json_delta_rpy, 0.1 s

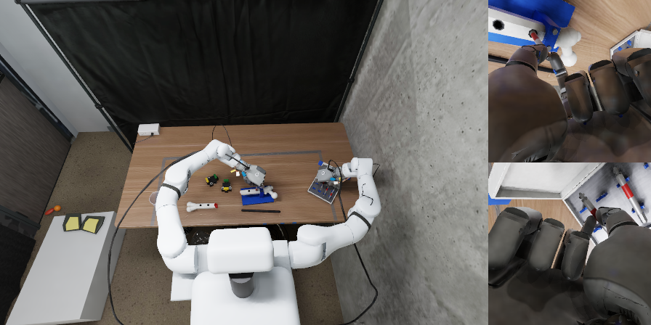R 494 -482 68, 20 -31 -93, -58 -80 14, 4, tips -55 -157 226, -54 -168 228, -30 -144 134, -9 -147 131, 10 -154 123. L 464 -89 132, 23 -12 -97, -23 -97 6, 4, tips -55 161 218, -56 175 221, -30 153 127, -9 155 123, 10 161 115. Camera -190 -2 1392, 54 -2 -84, -5 -100 -1

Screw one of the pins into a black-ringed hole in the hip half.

{"right": {"grip": 0.01}, "left": {"position": {"x": 0.5, "y": 1.1, "z": -0.6}, "rotation": {"roll": 0.1, "pitch": -0.1, "yaw": 0.1}, "grip": 0.19, "thumb": {"thumb_x": -3.2, "thumb_y": -5.4, "thumb_z": 2.7}, "index": {"index_x": -1.5, "index_y": 3.9, "index_z": 1.5}}}
